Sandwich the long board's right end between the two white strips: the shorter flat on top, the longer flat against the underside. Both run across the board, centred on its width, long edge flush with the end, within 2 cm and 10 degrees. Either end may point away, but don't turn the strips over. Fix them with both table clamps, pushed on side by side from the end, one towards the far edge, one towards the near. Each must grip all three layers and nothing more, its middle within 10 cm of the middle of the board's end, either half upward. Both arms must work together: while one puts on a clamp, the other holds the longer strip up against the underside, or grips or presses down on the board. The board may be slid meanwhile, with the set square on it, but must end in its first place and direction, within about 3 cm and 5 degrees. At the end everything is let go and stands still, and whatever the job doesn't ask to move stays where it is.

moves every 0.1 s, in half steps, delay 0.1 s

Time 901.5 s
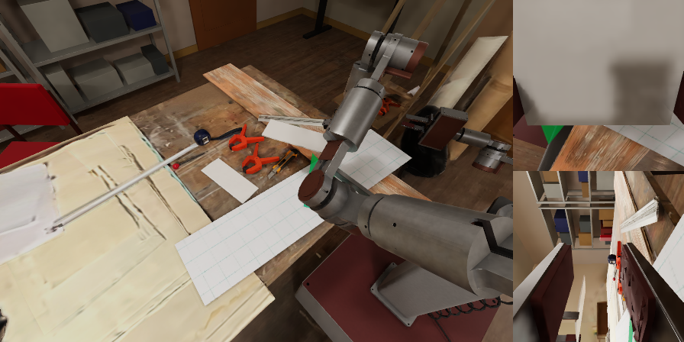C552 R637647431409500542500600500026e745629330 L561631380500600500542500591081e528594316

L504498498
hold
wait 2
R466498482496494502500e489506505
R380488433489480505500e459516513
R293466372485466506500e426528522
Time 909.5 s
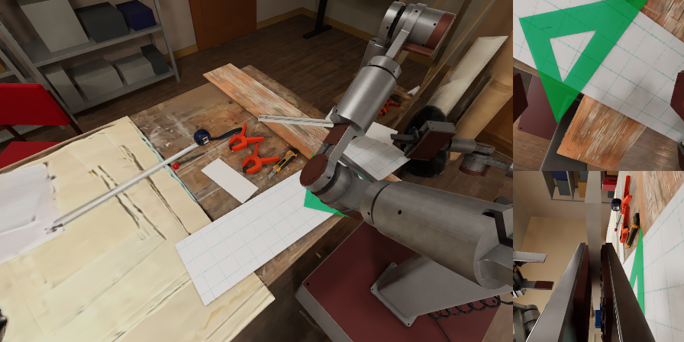C552 R631647411402497519500599512004e747630333 L561620380500600500542500591084e528587320

R639492535518512500497e555466472
R583492519512508501497e534478482
R533498504e513492492
R506500499
hold
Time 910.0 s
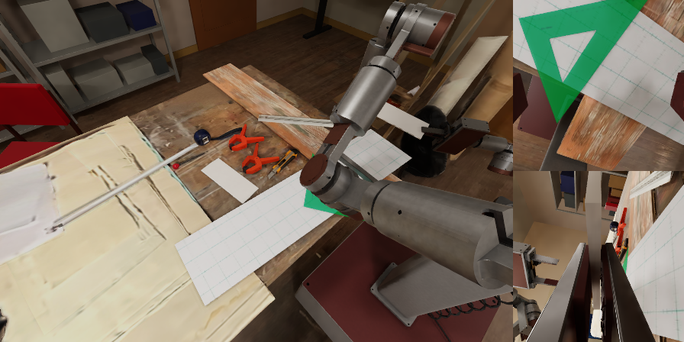C552 R646646415403495523500598520004e755624327 L561620380500600500542500591084e528587320

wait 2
R506514503496504500497e497498492
R525550507489518505497e485492472
R549594505479534508497e470482447
R563624491472544505497e462476434
R564624479474542501497e463474440
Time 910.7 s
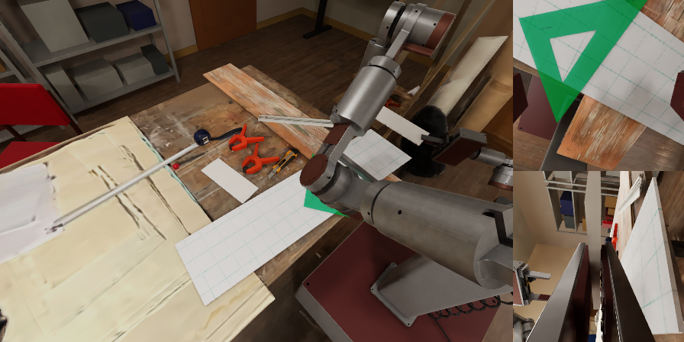C552 R657666414412497547500600506004e751622320 L561620380500600500542500591084e528587320

R546588477482528498497e473482461
R519536488492512499497e488492483
R504506498
hold
hold
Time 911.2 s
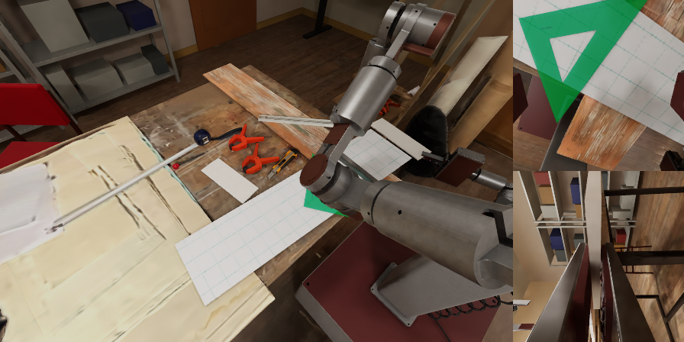C552 R661675412416501555501600500004e746619314 L561620380500600500542500591084e528587320

hold
R489498493
R480498486
R478500482
R476500483
R476500483
R476500483
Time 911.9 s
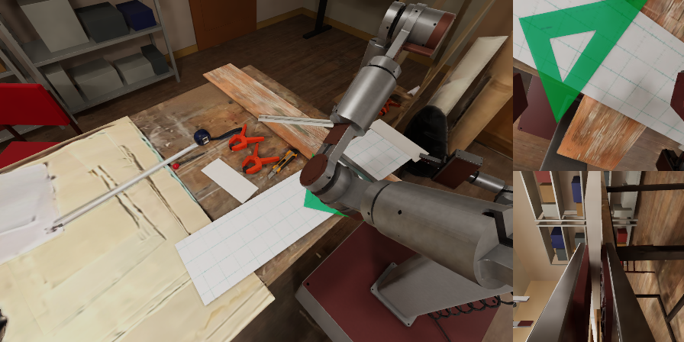C552 R655674408416500555500600500004e744619312 L561620380500600500542500591084e528587320

R485500490e504500500
R485500490e506500501
R482500486
R478500482
R476500483
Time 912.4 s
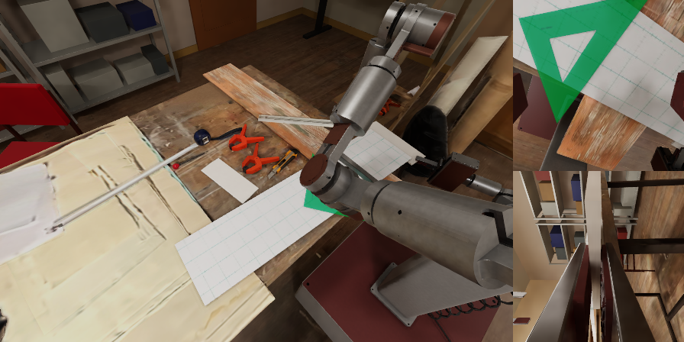C552 R651674405416500555501600500004e742618310 L561620380500600500542500591084e528587320

R476500485
R476500485
R485500490
R485500488e502500500
R480500484e500500498
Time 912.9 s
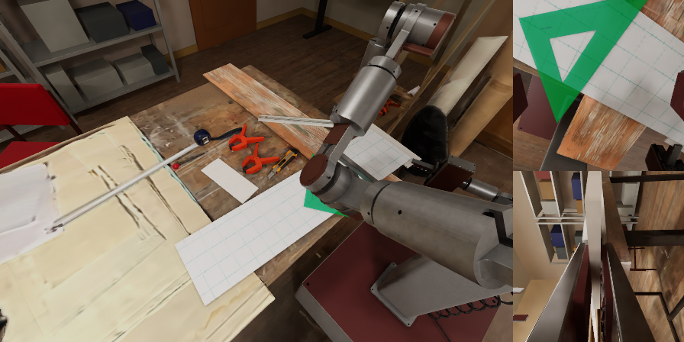C552 R645674400416500554501600500004e738617308 L561620380500600500542500591084e528587320

R476500483
R476500485
R476500485
R476500483
R485498488
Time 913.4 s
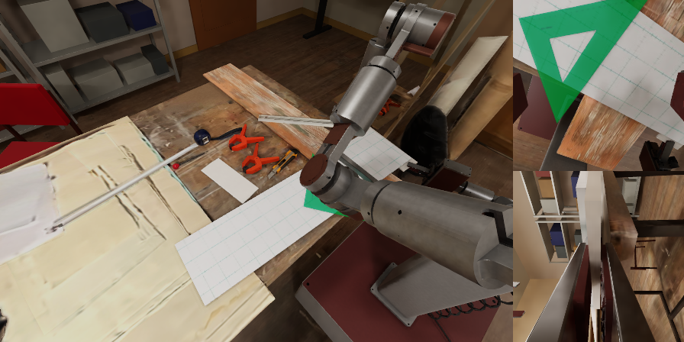C552 R640674397416500555500600500004e737617307 L561620380500600500542500591084e528587320

R489498491
R487500491e502502502
R491504493e505504506
R496506496
R500506500
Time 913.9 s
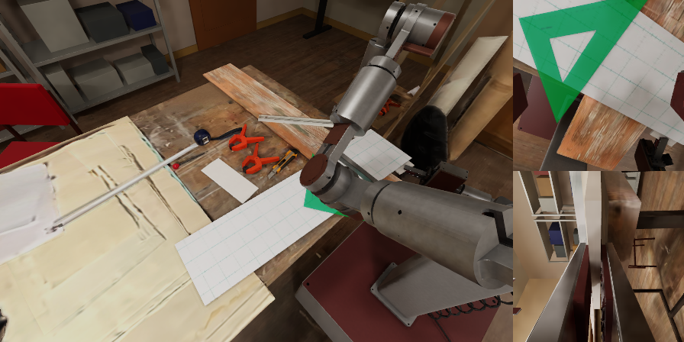C552 R637675394416501555501600500004e736617307 L561620380500600500542500591084e528587320

R500504502
R500502500500500500519
R500500500500500500519
R500500500500500500508
hold
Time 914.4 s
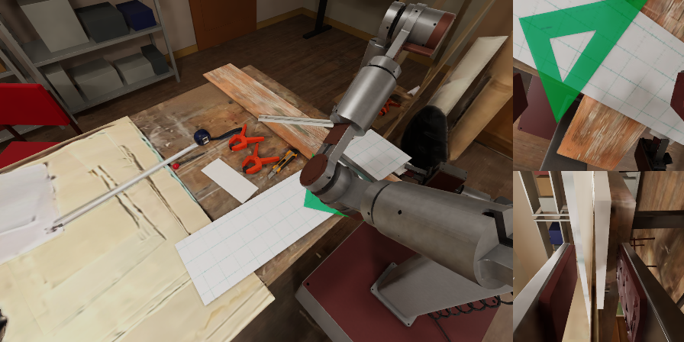C552 R637675394416501554501600500022e736617307 L561620380500600500542500591084e528587320

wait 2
R507500489
R514498480
R517498476
R515498476
R515500476
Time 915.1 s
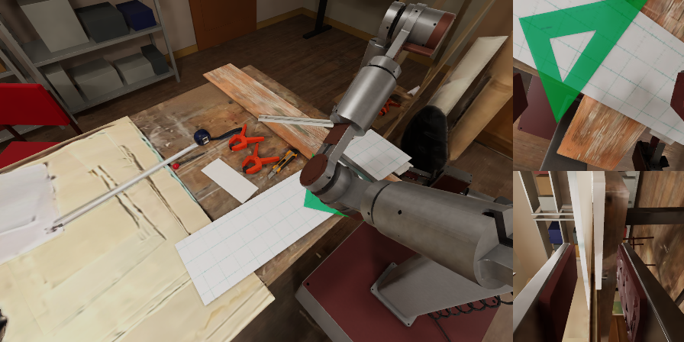C552 R640675389416501554501600500022e737614304 L561620380500600500542500591084e528587320

R514500478
R509488487500500500504
R505476493
R504472496
R504472496
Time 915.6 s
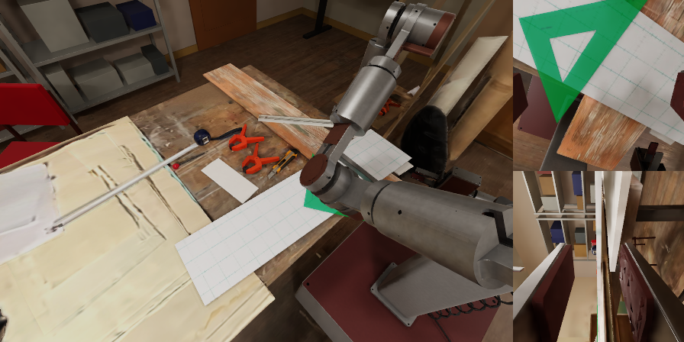C552 R642671387416500555501600501026e739611301 L561620380500600500542500591084e528587320

R504472496
R502478496
R502478498
R500474498
R500472498
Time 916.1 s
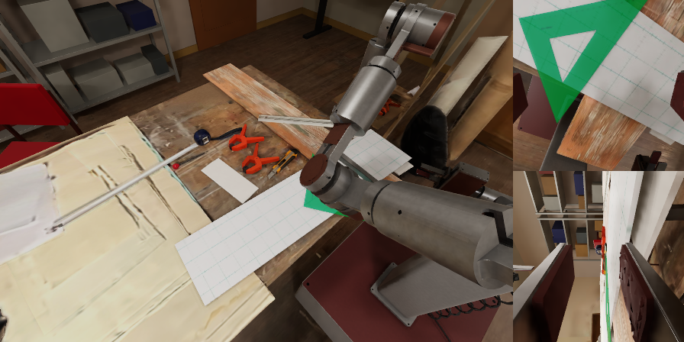C552 R643663387416500555501600501026e742607298 L561620380500600500542500591084e528587320

R500472500
R500472500e520488496
R500474500e522490498
R502476498
R502474498
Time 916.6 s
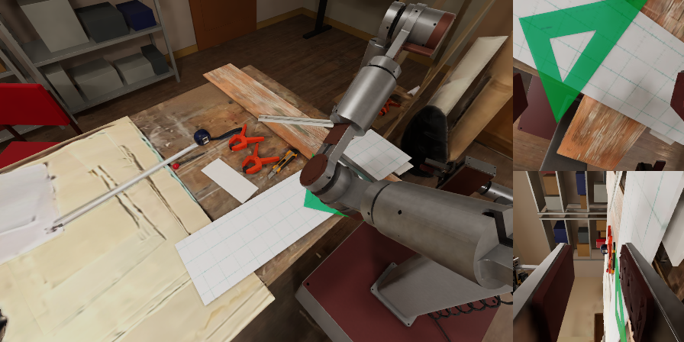C552 R643657386416500555501600501026e745604296 L561620380500600500542500591084e528587320

R500472500
R500472500
R500472498
R500474498
R500486500
